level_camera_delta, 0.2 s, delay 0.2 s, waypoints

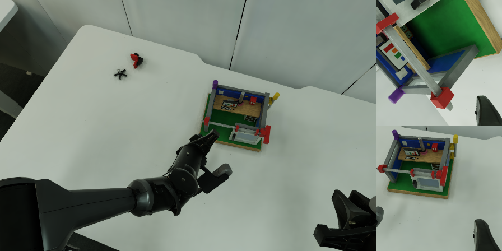R 252 399 45, -1 65 76, 100 5 -3, 22. L 21 618 220, 20 71 68, -67 60 -43, 25. Camera 733, 0 92 40, 100 0 0

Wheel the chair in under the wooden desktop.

R502500500499501499501 L488506520490485482501
